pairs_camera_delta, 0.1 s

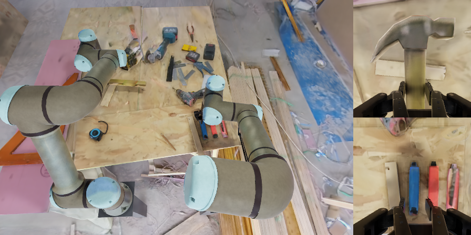R 155 18 1066, 0 50 87, 99 -11 7, 40. L -415 -224 1182, 0 49 87, 9 -87 49, 40. Camera 1036, 0 -49 -87

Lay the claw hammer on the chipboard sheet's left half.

R: position x=+0 y=+0 z=+0 grip=+1 | L: position x=+2 y=+1 z=-3 rotation rx=+0.1 ry=-0.1 rz=-0.2 grip=-40
